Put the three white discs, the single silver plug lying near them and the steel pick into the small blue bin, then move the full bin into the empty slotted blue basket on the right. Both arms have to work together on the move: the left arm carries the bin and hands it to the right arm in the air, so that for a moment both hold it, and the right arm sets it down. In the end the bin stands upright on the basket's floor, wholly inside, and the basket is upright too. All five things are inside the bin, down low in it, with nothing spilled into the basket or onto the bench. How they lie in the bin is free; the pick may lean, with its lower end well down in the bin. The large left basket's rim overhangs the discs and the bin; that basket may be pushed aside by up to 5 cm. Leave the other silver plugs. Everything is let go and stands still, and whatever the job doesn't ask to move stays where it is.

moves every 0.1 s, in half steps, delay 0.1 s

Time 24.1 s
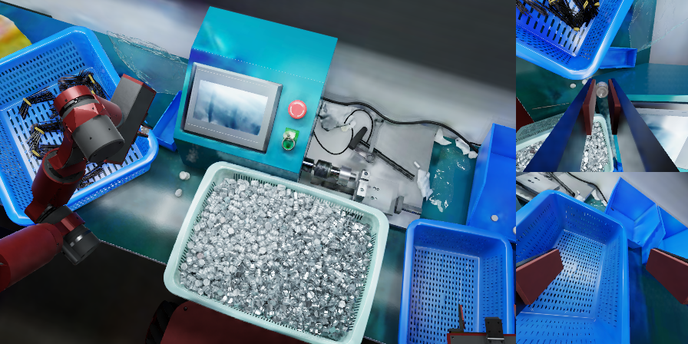C568 R613734273527561574593463497092e604738157 L441721368512594531541467585012e399716317

L531540570494486494490e517490505
L528550575492484494490e519488506
L525560578490484495504e520486508
L522568579489484493500e522484507
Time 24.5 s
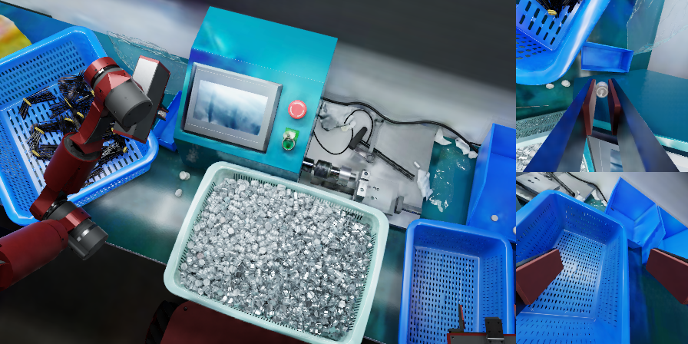C568 R613734273527561574593463497092e604738157 L446731382512595527531470590012e402714318

L518576574491484493490e522486507
L514582565492486494490e521486505
L510584554490488495504e521486505
L508580542490488495500e521486505
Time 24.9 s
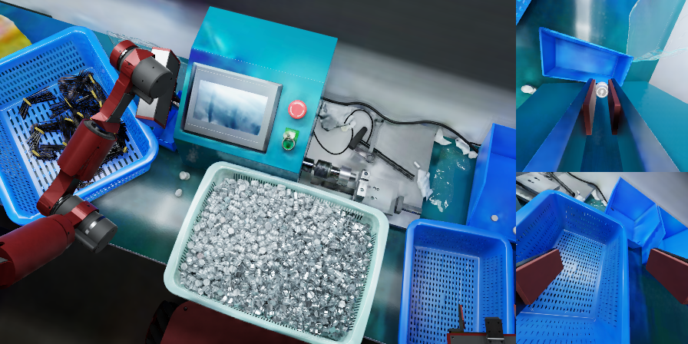C568 R613734273527561574593463497092e604738157 L450748397514597522519476595012e407712319

L507576532492488494490e518488504
L505570521492490496490e514490504
L505558513495494498504e512490504
L503542509497496497500e509494501
